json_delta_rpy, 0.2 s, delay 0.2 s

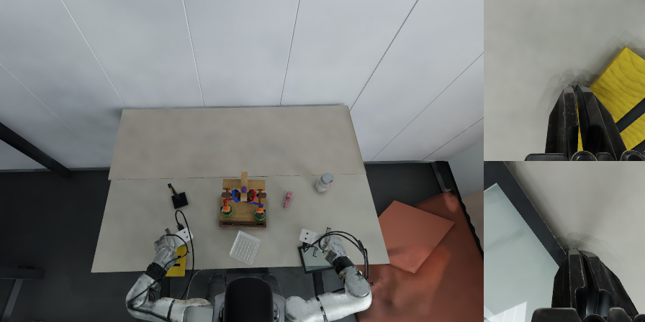R 250 -290 15, 20 1 -98, 93 -31 18, 0. L 227 288 13, 18 3 -98, -83 -53 -17, 0. Camera 78 22 1104, 44 1 -90, 3 -100 1

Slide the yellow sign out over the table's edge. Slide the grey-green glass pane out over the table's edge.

{"right": {"position": {"x": -0.8, "y": -0.4, "z": 2.9}}, "left": {"position": {"x": -1.4, "y": 0.2, "z": 2.7}}}
